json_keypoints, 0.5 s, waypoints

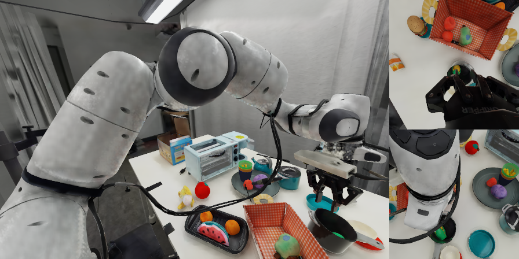R 656 -180 181, -13 -1 -99, 27 96 -4, 41. Camera 110 -280 590, 52 80 -29, 82 -56 -9
{"arm": {"points": [671.5, -178.4, 300.1, 648.0, -209.0, 182.4, 664.6, -150.1, 179.7]}}

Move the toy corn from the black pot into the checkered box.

{"arm": {"points": [708.8, -210.7, 256.5, 682.3, -241.0, 139.3, 699.3, -182.1, 136.3]}}
